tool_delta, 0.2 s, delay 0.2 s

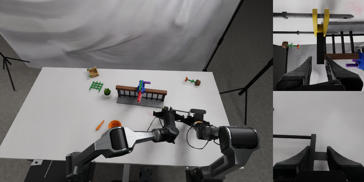R 339 867 407, 7 69 72, 99 4 -13, 33. L 179 788 421, 12 50 86, -99 -1 14, 28. Camera 910, 0 82 57, 100 0 0

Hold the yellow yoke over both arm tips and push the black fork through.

R500500500500500500486 L509501511500500502496
